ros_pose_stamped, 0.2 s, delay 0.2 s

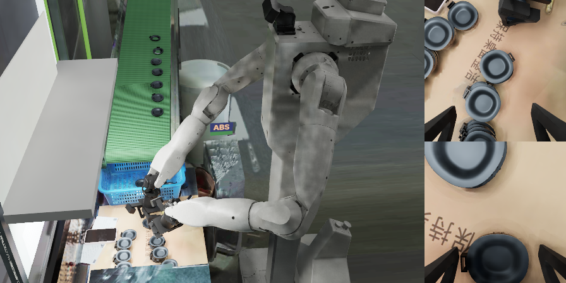R 634 28 23, 21 13 -97, 47 -88 -1, 79. L 552 204 145, 29 -41 -87, -84 -54 -2, 73. Base. Head -6 61. Camera 440 1463 1418, -5 -82 -56, -100 7 0
right_pose: {position: {x: 0.6342, y: 0.0283, z: 0.0227}, orientation: {x: -0.962, y: -0.241, z: -0.119, w: 0.038}}
right_gripper: {position: 0.0787}
left_pose: {position: {x: 0.5523, y: 0.2037, z: 0.1453}, orientation: {x: 0.847, y: -0.464, z: 0.232, w: 0.115}}
left_gripper: {position: 0.0728}
base: {forward: 0.0000, left: 0.0000, turn_left: 0.000}
head: {pan: -0.100, tilt: 1.057}

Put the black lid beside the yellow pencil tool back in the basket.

right_pose: {position: {x: 0.6380, y: 0.0289, z: 0.0191}, orientation: {x: -0.962, y: -0.241, z: -0.125, w: 0.036}}
right_gripper: {position: 0.0795}
left_pose: {position: {x: 0.5521, y: 0.2036, z: 0.1451}, orientation: {x: 0.847, y: -0.465, z: 0.231, w: 0.114}}
left_gripper: {position: 0.0736}
head: {pan: -0.100, tilt: 1.058}
